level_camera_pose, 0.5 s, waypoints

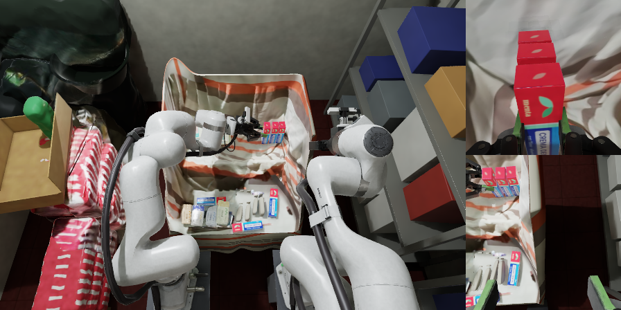R 338 833 494, 1 87 49, 100 -2 2, 91. L 172 1155 762, 95 30 -1, -1 -1 -100, 36. Camera 1240, 1 88 48, 100 -1 0
R584708374501587549600498502091 L543789441595530499499499400036

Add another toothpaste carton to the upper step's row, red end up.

L543788441596529499500499400059
